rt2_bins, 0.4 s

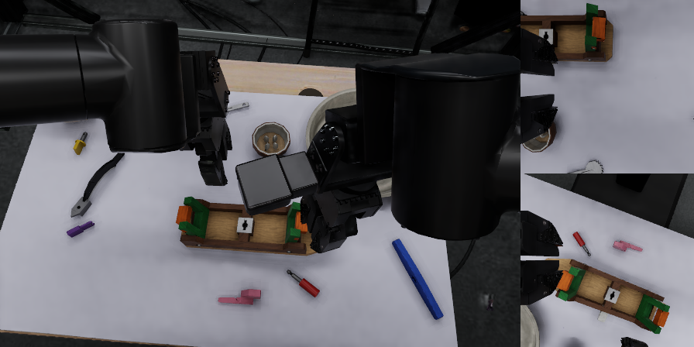R 330 -44 182, -11 12 -99, 93 36 -6, 5. L 451 107 127, 0 -14 -99, 100 -2 0, 25. Camera 155 21 759, 41 3 -91, 7 -100 0

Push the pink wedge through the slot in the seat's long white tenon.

0 137 117 112 132 130 141 243 128 128 128 128 128 128 177
